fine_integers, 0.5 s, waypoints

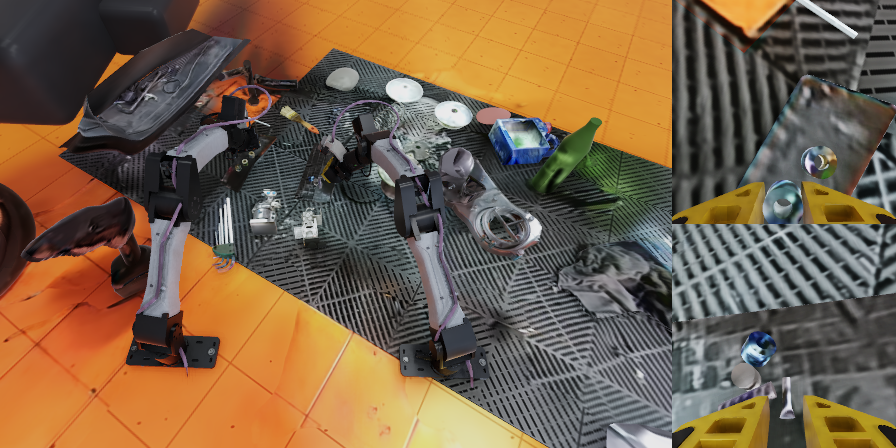R 528 -15 30, 8 75 -65, 96 -23 -14, 16. L 631 238 39, 63 -2 -78, 16 -97 16, 17. Camera -173 -49 848, 54 0 -84, 3 -100 2
52826,-1476,3004,-19351,-14353,-7487,1630,63136,23766,3925,28560,3178,10094,1726

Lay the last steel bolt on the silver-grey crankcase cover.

52487,-1038,931,-19377,-14328,-7280,1616,63161,23554,2935,28472,3399,10227,1042
